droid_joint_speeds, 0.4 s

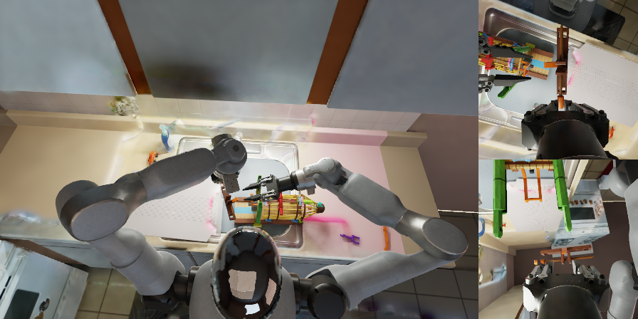R joints -126 -29 88 116 -90 6 52, 322 5 309, -19 93 -32, -98 -16 12, 38. L joints 82 72 -71 -112 -46 -14 66, 368 89 303, 22 7 -97, -33 94 0, 13. Camera -95 11 1228, 52 3 -85, 6 -100 1

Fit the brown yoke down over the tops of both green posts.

[-0.19, -0.18, 0.05, -0.21, -0.11, -0.41, 0.26, 0.62, 0.03, -0.03, -0.03, 0.00, 0.02, 0.03, 0.03, 1.00]
